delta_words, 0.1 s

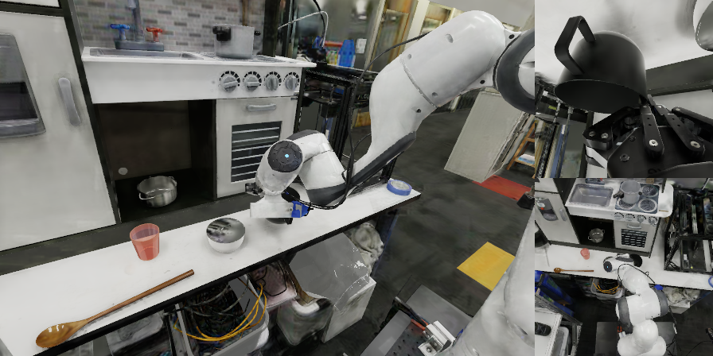R 22 451 719, -9 71 70, -99 -1 -13, 5. Camera 585, 4 48 88, 100 -8 0

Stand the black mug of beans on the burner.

R right 4 up 5 near 4 tipaway 0 close 5
